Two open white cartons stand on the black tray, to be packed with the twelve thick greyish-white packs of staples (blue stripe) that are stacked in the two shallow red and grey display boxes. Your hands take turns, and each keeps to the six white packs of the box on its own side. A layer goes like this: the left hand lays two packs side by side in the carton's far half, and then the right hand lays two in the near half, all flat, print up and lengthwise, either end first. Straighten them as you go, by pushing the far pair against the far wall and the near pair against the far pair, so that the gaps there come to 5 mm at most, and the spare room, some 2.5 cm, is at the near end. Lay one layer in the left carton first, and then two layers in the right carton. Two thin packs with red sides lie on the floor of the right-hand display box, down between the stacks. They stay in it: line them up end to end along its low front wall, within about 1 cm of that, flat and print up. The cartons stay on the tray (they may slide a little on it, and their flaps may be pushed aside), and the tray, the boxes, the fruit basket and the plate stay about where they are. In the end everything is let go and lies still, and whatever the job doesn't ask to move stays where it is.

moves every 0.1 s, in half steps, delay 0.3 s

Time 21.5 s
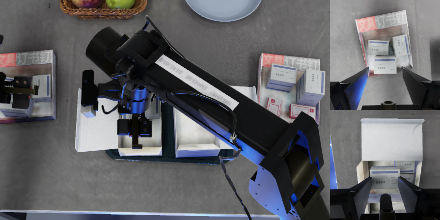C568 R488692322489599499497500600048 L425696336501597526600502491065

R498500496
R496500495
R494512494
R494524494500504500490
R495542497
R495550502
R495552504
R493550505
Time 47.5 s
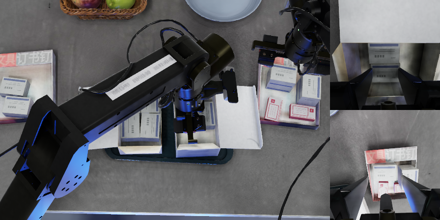C568 R566696350503599510598499481065 L516709328507600501503500400048

R500542500 L500464496
R501544503 L504466489
R500538504 L505476482499500502500
R500524504 L513484468498500503460
R501516503 L520488456497500505460
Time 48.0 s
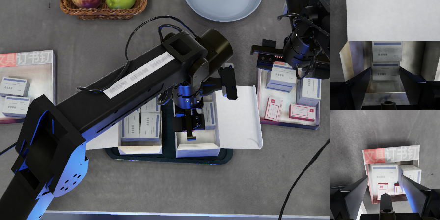C568 R567701349503599510598499481065 L516706329507600502503502400056

R501506503500500500475 L522492453497500505460
R502502501500500500475 L521494455499500506477
R500502500499500502485 L513506468497500505493
R500502500499500502493 L506516481
R500502500499500502493 L499522493
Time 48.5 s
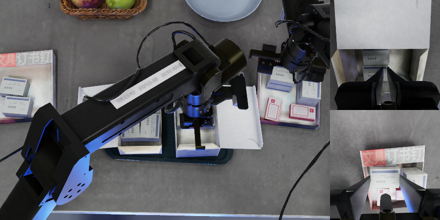C568 R566704350503599511598499481048 L519705322503600502503502400000

R500502500500500500493 L500520500
L501512519
L500504532
L498498531
L495498520
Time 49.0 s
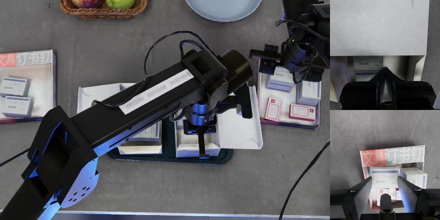C568 R566704350503599511598499481048 L520709322502600501503501400000

L498498503
L500498496
L501498494
L501498494
L501498494
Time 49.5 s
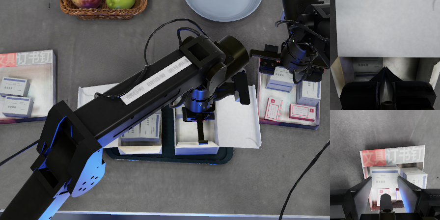C568 R566704350503599511598499481048 L520709328502600501503501400000

L501498494
L501498494
L501498494
L501498494
L502500497
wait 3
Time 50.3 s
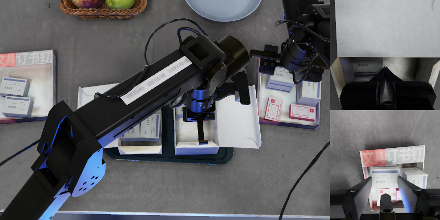C568 R566704350503599511598499481048 L520709327502600501503501400000

hold
R500470500 L499470497
R500442500 L500440496
R500416500 L490420497503494499500
R500406496 L477420496500490500500
R494436487497492501490 L447450500500478500540
R486472480497484501490 L423476507503468499540
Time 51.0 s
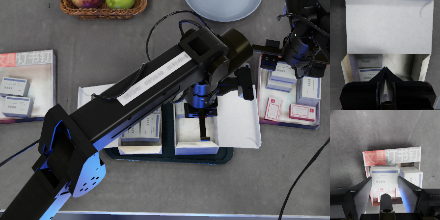C568 R566696351503599511598499480048 L520699327503600502503502400000

R458492469497458501490 L393494518507450495540
R430494461499434502490 L378496525512440491536
R402492449501406503490 L359494530516432488523
R388492441501388503490 L351494532516428488510
R380492436502378504490 L347496530516426488500
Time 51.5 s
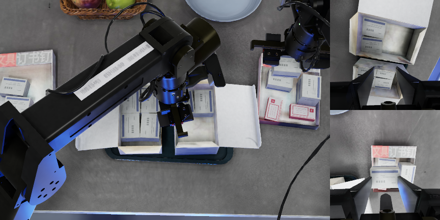C568 R561689346501600510600498502048 L500693326503600502530501405056

R378492435502376504490 L346494528515426490500
R381492435502376504490 L345494527515426490500
R383494431501376503490 L345496527514428492500
R399500436498392503490 L348496524514430492500
R412506445498408503490 L355496521514432492500
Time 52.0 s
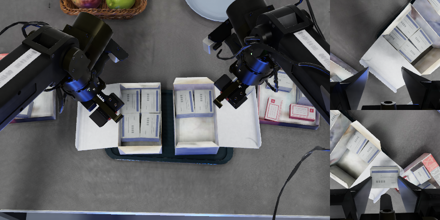C568 R534689332493599507559499581047 L463693331506599514578504437065

R445510464498438503490 L379510519513444494500
R465508476498462503490 L401524517510454494500
R482502487498482503490 L435538514507468495500
R490498494498492503490 L456544512508478498500
R492496493 L481536510505490498500
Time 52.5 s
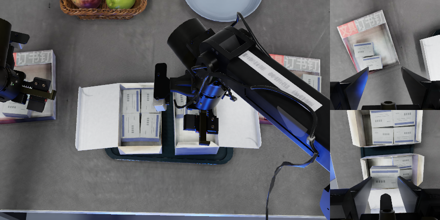C568 R517691323490599501500499600047 L431695335502597522598503482065

R494496494 L491522508504496500500
R494496494 L495508509
R494496494 L496502507
R494496494 L495498504
R495496497 L495498504
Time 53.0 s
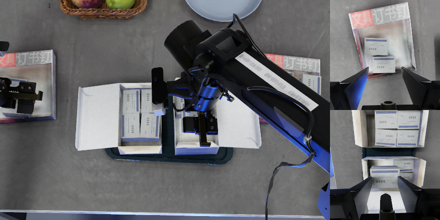C568 R517691322490599500497500600048 L426703336501597524599501490065

R497496498 L495498504
L495498504
L496498502
hold
hold
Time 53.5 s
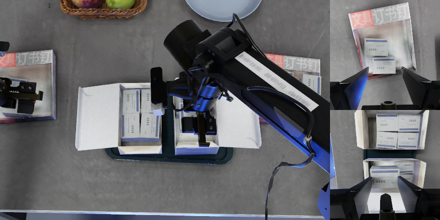C568 R516691322488599499496500600048 L426703336501597525600501490065

hold
hold
hold
hold
hold
R499500497
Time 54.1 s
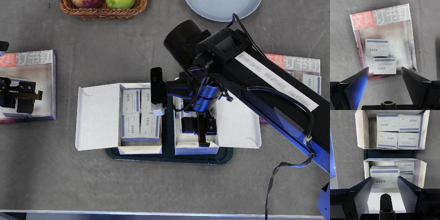C568 R516690322488599499496500600048 L426702336501597525600502490065

R496500495500502500490
R494514494
R497526494
R499544497
R499554502
R495556504
R493556505
R493546505
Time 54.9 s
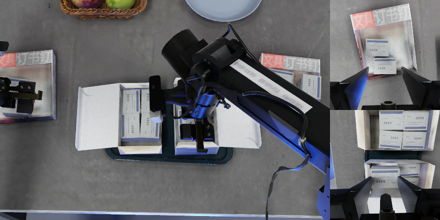C568 R515699320489599499496501600048 L426702336501597525600502491065

R494536503
R496522502
R499514502
R499508502501502498514
R500506500499502497508
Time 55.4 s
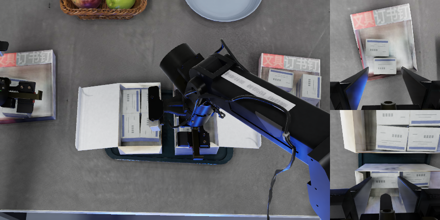C568 R514706320488599499496500600048 L426702336501597525600502491065

R500476500
R502448501
R516424504501504498500
R531412506
R570444519498508495510
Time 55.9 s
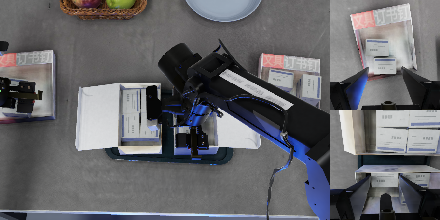C568 R514703321488599499496501600056 L426702336501597525600502491065

R601480529497508494510
R633502541498510492507
R646502546499510493500
R652500547499510493500
R655502547499508490500
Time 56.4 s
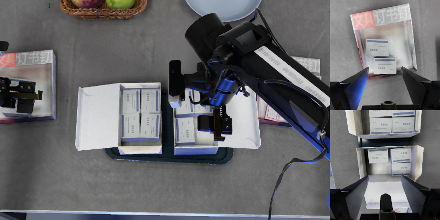C568 R530691327490599499503501600065 L426702336501597525600502491065

R652504547499508490500
R650508548498506492500
R626520537497506494500
R602528528497504494500
R556528515
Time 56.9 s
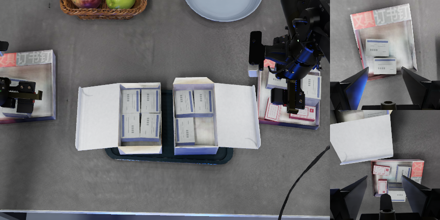C568 R566691339494600501514500599065 L426702336501597525600502491065

R532522509
R511514504
R507510499
R506508497
R505506496
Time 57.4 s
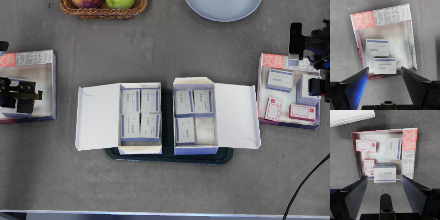C568 R579695344496600500515500599065 L426702336501597525600502491065

R505506496
R505506496
R504504498
R503504499
hold
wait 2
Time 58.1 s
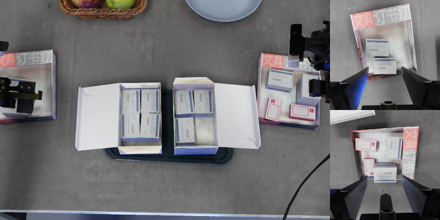C568 R580696343497600500516501599065 L426702336501597525600502491065

hold
R503520499
R506542501500502500500
R505544503
R502534505
R500518504
R501510503
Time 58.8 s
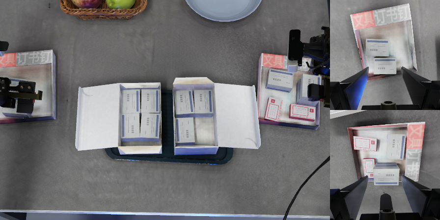C568 R581702343497600498516502599065 L426702336501597525600502491065

R499502502503500499475
R499496502502500501475
R499494502500500500485
R499494502500500500493
R497466501500500500493
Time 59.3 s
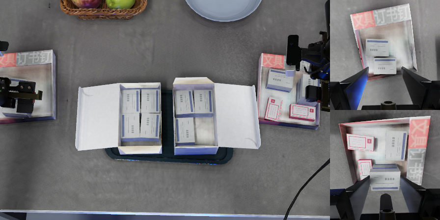C568 R581705343497600500516501599048 L426702336501597525600502491065

R495438497500500500493
R468418487502498501490
R441412474500494500490
R397442458499492502490
R370474445497490501490
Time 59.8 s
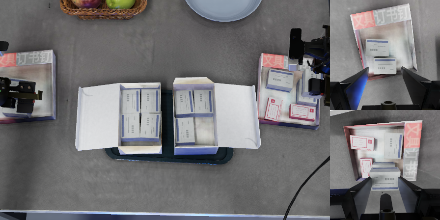C568 R580696343497600500516500599048 L426702336501597525600502491065

R355494439497490501490
R354496440500492500490
R357496444503492499490
R356498446504492500490
R382506456503494502490
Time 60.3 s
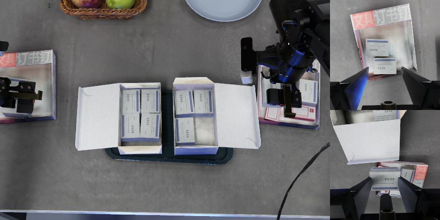C568 R546689330498600498502502600048 L426702336501597525600502491065

R407514466502498501490
R447512484
R473506494
R491498504
R497496505
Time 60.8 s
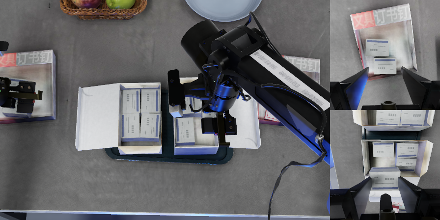C568 R524692320498600498496502600048 L426702336501597525600502491065

R498496503
R498496503
R498496503
R498496503
R498496503
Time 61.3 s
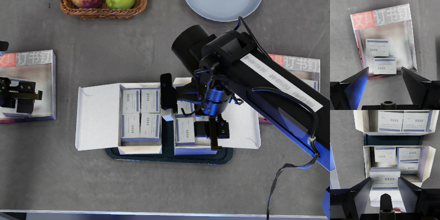C568 R523692321498600499497501600048 L426702336501597525600502491065

hold
hold
hold
R503512499
R505524498
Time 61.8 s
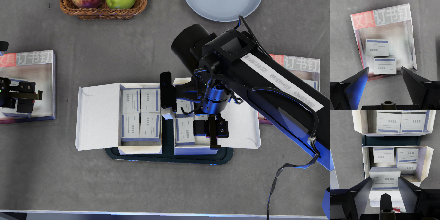C568 R523692321498600499498501600048 L426702336501597525600502491065

R506542497
R504554500
R502556501
R500556504
R499546502
R499536502
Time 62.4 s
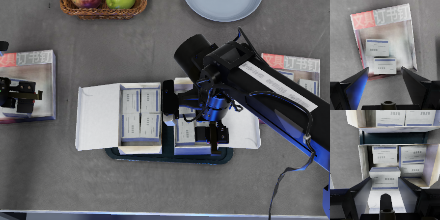C568 R524702321498600499499501600048 L426702336501597525600502491065

R500520500
R500514500
R501508498
R501506498
R502506497
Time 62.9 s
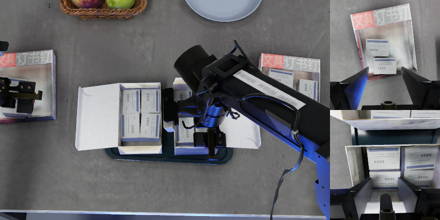C568 R524708321497600500499500600048 L426702336501597525600502491065

R502506497
R502504497
hold
hold
R501502498498500499514
R501502498500500500507
